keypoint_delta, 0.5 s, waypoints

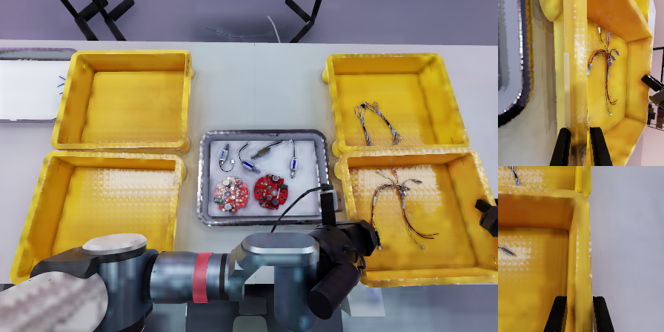R 570 534 68, 5 77 64, 99 -10 4, 22. L 246 531 11, 70 65 29, 68 -74 3, 14. Camera 611, 1 96 29, 100 -1 0

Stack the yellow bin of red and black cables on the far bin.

R502423511523498502480501500 L501423511492509499511488500
